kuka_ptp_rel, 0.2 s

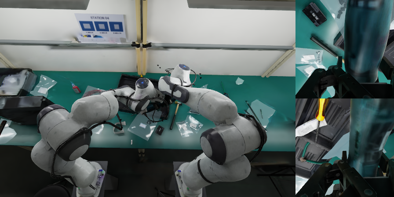R joints 37 -6 -21 -135 20 125 -112, 436 -141 208, -13 28 -95, -91 -42 0, 54. L joints -30 4 -15 -129 -9 151 26, 418 -104 208, 13 -28 -95, 90 43 0, 66. Camera -99 -24 1189, 50 -2 -87, 0 -100 2

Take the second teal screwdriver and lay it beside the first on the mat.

R: PTP_REL {A1 -0.05, A2 0.09, A3 -0.30, A4 0.05, A5 -0.06, A6 -0.10, A7 -0.24}
R: GRIP(14.2)
L: PTP_REL {A1 0.07, A2 -0.56, A3 0.00, A4 -0.14, A5 -0.51, A6 -0.36, A7 0.38}
L: GRIP(88.4)
